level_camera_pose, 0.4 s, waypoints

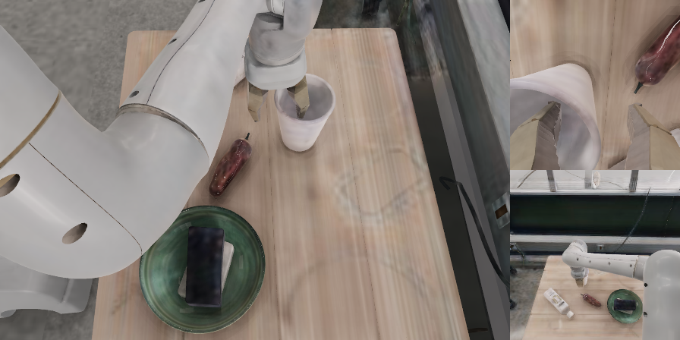R 42 630 437, 9 100 1, -99 9 -8, 83. Camera 731, 0 89 45, 100 0 0
R510658359509600501401509492083

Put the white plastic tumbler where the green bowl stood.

R510660359509600501401509493028
